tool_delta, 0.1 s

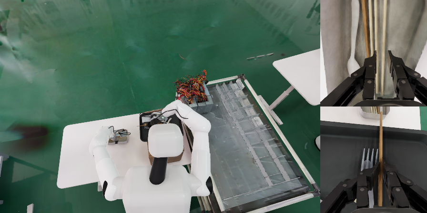R -122 1265 605, -49 86 11, -12 -19 98, 5. L -432 1553 594, -6 98 21, 24 22 -95, 17. Camera 1581, -1 85 52, 100 2 0

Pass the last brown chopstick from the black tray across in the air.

R500500500500500500495 L501500500500500500501
